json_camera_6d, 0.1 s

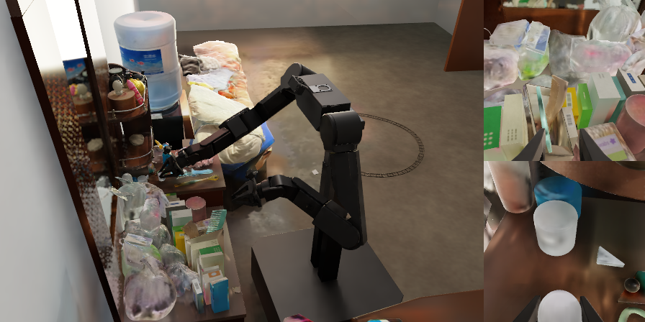R -353 59 2070, -84 54 5, -29 -54 79, 25. L -25 139 1736, -95 29 12, -9 -61 79, 23. Base. Camera 1254, 0 -83 -56
{"right": {"position": [-0.353, 0.059, 2.070], "rotation": [-0.454, -0.650, -0.610, -0.293, -0.538, 0.791], "gripper": 0.025}, "left": {"position": [-0.025, 0.139, 1.736], "rotation": [-0.306, -0.737, -0.603, -0.086, -0.609, 0.788], "gripper": 0.023}, "base": [0.000, 0.000, 0.000]}

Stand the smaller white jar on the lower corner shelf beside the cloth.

{"right": {"position": [-0.337, 0.033, 2.069], "rotation": [-0.468, -0.643, -0.606, -0.271, -0.548, 0.791], "gripper": 0.020}, "left": {"position": [-0.026, 0.139, 1.736], "rotation": [-0.305, -0.738, -0.603, -0.088, -0.608, 0.789], "gripper": 0.023}, "base": [0.000, 0.000, 0.000]}
